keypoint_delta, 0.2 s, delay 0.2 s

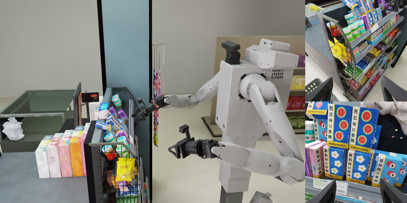R -121 709 1629, -85 46 -24, -28 -2 96, 59. L 105 646 1136, -67 34 67, 71 -1 71, 65. Base. Camera 846, 0 34 94, 100 0 0

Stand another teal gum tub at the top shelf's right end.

R501499418494500506498497516 L500500500503500503497500496 B500500500
